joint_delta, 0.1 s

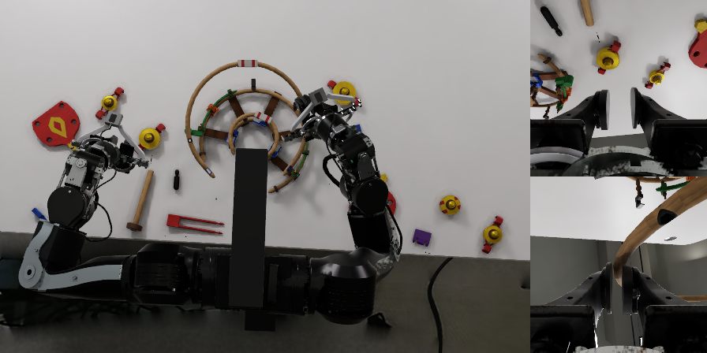R joints 19 17 -13 109 37 9 -66, 380 -70 216, 70 47 -54, -49 86 11, 10. L joints 3 -62 5 104 -60 -2 60, 273 314 148, 45 -9 -89, 21 98 1, 25. Camera 10 -17 1560, 15 1 -99, 7 -100 0

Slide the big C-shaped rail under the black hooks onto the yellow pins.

R477484457509427404450490 L500500500500500500500501
